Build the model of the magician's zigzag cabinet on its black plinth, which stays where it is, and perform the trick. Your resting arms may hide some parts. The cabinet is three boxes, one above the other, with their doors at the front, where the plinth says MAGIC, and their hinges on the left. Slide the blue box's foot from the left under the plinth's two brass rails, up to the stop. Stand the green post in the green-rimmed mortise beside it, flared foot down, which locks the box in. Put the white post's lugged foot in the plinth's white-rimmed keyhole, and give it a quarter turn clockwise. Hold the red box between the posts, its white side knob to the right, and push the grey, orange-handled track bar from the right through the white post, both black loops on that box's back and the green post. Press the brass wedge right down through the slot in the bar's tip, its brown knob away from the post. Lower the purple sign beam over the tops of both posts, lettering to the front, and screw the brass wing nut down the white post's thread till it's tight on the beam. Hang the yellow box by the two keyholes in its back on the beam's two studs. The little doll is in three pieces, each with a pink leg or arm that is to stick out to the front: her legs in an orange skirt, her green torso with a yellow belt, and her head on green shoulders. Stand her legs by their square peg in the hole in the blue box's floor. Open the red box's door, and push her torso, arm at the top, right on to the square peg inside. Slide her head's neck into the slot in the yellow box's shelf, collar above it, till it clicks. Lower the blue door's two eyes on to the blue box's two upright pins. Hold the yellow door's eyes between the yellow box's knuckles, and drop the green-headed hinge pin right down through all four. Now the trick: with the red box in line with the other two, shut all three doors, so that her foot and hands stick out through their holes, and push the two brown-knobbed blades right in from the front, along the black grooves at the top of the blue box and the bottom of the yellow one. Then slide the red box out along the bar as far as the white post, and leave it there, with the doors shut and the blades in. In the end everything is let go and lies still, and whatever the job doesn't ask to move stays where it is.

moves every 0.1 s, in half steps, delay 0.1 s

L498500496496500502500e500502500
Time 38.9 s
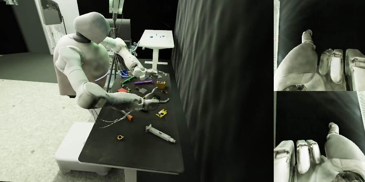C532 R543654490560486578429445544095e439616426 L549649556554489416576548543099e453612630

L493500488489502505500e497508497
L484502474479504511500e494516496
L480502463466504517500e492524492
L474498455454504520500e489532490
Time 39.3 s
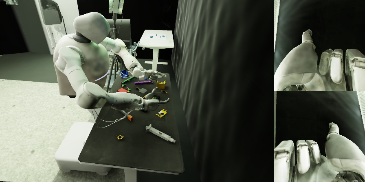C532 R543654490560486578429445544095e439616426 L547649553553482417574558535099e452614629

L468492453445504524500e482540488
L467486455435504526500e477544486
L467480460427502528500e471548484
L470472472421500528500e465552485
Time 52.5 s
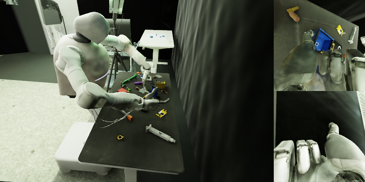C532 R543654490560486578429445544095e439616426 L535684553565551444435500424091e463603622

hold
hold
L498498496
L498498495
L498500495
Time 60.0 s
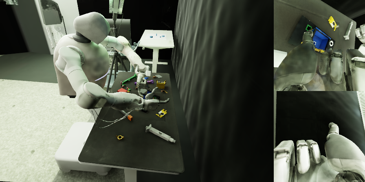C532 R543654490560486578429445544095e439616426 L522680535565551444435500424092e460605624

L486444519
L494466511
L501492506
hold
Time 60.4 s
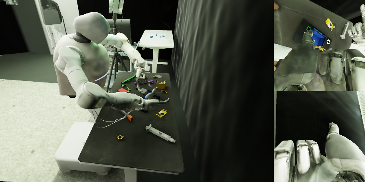C532 R543654490560486578429445544095e439616426 L520671538565551444434500424092e458600630

hold
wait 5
L499500498499498498500e498502501
L495502489497498499500e496510502
L489504481494498501500e495520498
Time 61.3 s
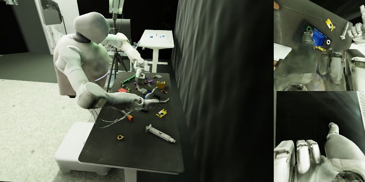C532 R543654490560486578429445544095e439616426 L520672538566551444435500424092e458601630

L481506471490494502500e489528500
L476506465488492503500e485538500
L472504462486490504500e480546500
L472502462482488504500e473550499
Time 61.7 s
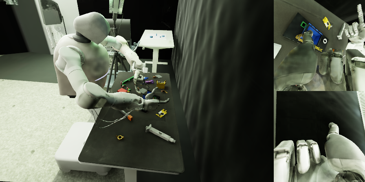C532 R543654490560486578429445544095e439616426 L516673531567548444439493421092e455608630

L473500464480484504500e467556499
L476498469481480506500e459560501
L480498480481476506500e452560499
L483496492481472506500e442560501
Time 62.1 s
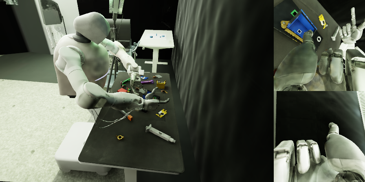C532 R543654490560486578429445544095e439616426 L511672524573542447451479416092e447620630

L490496507482468508500e433558501
L495500524483464512500e426554502
L497506543488460512500e418548503
L499510564490456511500e412542504
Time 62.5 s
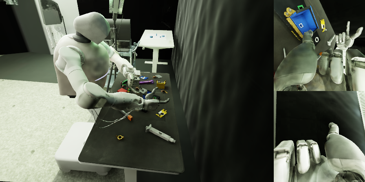C532 R543654490560486578429445544095e439616426 L509671527583541461475465410092e432632630

L498516581492454512500e408532503
L495524598497452514500e403524503
L491528613500452515500e400514502
L481532626505450515500e400506502
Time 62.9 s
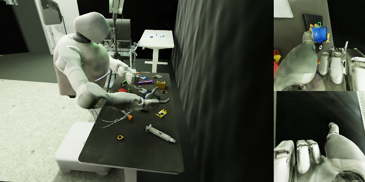C532 R543654490560486578429445544095e439616426 L509675547587548490512460409092e412638631

L471534633509452516500e403496503
L462532639511454515500e405486502
L454528640513456514500e411480502
L446524637515458515500e418472501
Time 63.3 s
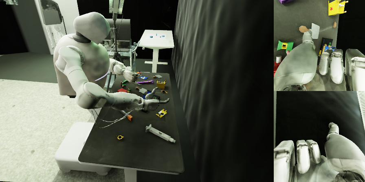C532 R543654490560486578429445544095e439616426 L502682576579557524548469418092e392637631

L442516632517462514500e425468502
L440510622516466512500e433466501
L441506609518470512500e441466500
L445500594517474510500e450468500
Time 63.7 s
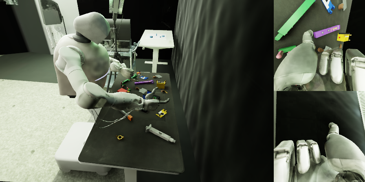C532 R543654490560486578429445544095e439616426 L489685605562559551571485431092e376630631

L452496580514478507500e459470501
L460494563511484506500e470474500
L471494543509490505500e478480501
L484496524505494502500e489490500
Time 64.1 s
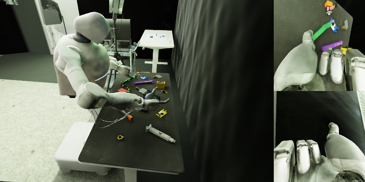C532 R543654490560486578429445544095e439616426 L480684620551557565581495441092e368624631

L495498509e496496500
L499498503
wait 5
L501516502e504506498
L501550502e509518492
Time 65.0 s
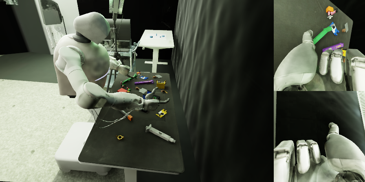C532 R543654490560486578429445544095e439616426 L478684623549556567582496443092e367623631

L501556497e511520491
L501526497e507510495
L500504500
hold
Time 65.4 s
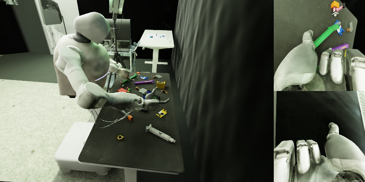C532 R543654490560486578429445544095e439616426 L478692623549556567582497443092e369626630

hold
hold
L504510505500500500460
L508520509497500499460
L507516506497500499466
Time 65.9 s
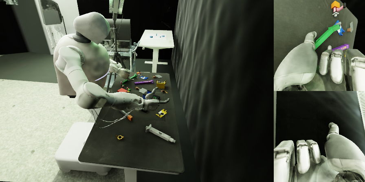C532 R543654490560486578429445544095e439616426 L479694624549556567582496443060e369627629

L505514507500500500482e496520476
L508516509500500500495e496522471
L506518508
L504510505
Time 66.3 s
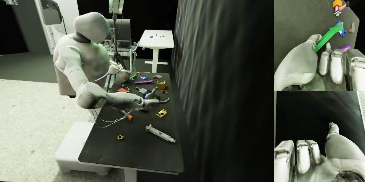C532 R543654490560486578429445544095e439616426 L480697625549556567582496443032e369630626

hold
Le496504491
L500504500500500500491e496508486
L502510499500500500491
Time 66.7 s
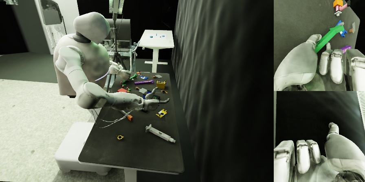C532 R543654490560486578429445544095e439616426 L481698626549556566582496443031e369631625

L502506499500500500473
L502502499500500500476
L500500500500500500488
L500500500500500500488
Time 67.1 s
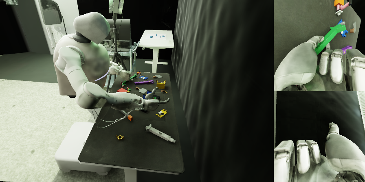C532 R543654490560486578429445544095e439616426 L481699626549556567582496443014e369632625

L500500500500500500488
L500470500
L500440500
L501464502
L499494503e494504492
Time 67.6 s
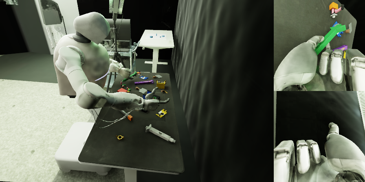C532 R543654490560486578429445544095e439616426 L481692626549556566582495443014e368630625

Le495506489
hold
hold
hold
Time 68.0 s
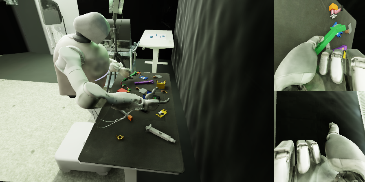C532 R543654490560486578429445544095e439616426 L481692626549556567582496443014e367630625

L503496503502504499490e500496504
L509484511508516494490e501482522
L514470518512530488490e501462541
L520462515514542487490e505450552
L519460505514548487490e512444558
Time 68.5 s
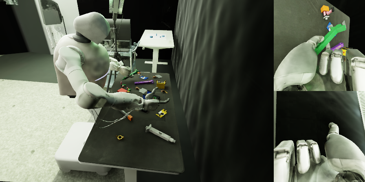C532 R543654490560486578429445544095e439616426 L484687628563549560571495430014e368624631

L516460491510550489490e518440556
L510466483507548495490e521444548
L505476481504540498490e519456538
L500486485502524499490e514474522
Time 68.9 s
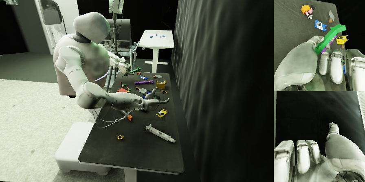C532 R543654490560486578429445544095e439616426 L487680627582541539545496411014e371614641

L499496494500508500490e503490507
hold
hold
hold
